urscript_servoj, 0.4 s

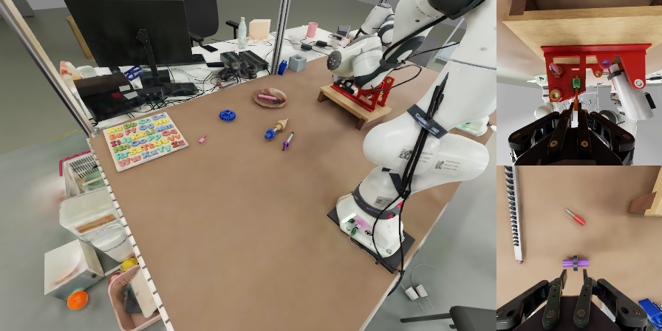R joints 1 29 15 -106 -20 149 -147, 680 -338 101, 23 0 -97, 4 100 1, 38. L joints -53 13 13 -127 -104 124 -42, 378 -20 238, -11 -93 -34, 99 -12 0, 12. Camera 4 1086 669, 47 -45 -76, -62 -78 7
servoj([0.0200, 0.5102, 0.2581, -1.8462, -0.3506, 2.5928, -2.5698]) # right
rq_move(144) # right
servoj([-0.9263, 0.2306, 0.2297, -2.2217, -1.8125, 2.1714, -0.7326]) # left
rq_move(220) # left

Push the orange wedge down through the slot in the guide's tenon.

rq_move(146) # right
servoj([-0.9408, 0.2553, 0.2234, -2.1992, -1.7651, 2.2284, -0.7691]) # left
rq_move(255) # left
